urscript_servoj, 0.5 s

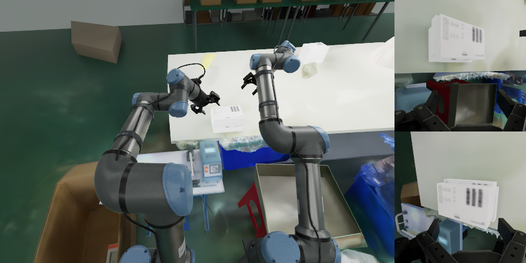R joints -96 -146 -11 -117 123 -9, 791 -334 295, 0 55 -84, 1 -84 -55, 88. L joints -97 -106 -82 -63 57 -18, 635 -96 310, 22 -57 -79, 1 -81 59, 87. Camera -96 35 940, 67 -4 -74, -8 -100 -2
servoj([-1.6801, -2.5461, -0.1861, -2.0495, 2.1516, -0.1578]) # right
rq_move(0) # right
servoj([-1.6907, -1.8454, -1.4263, -1.0947, 1.0000, -0.3193]) # left
rq_move(1) # left

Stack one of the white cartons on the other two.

halt
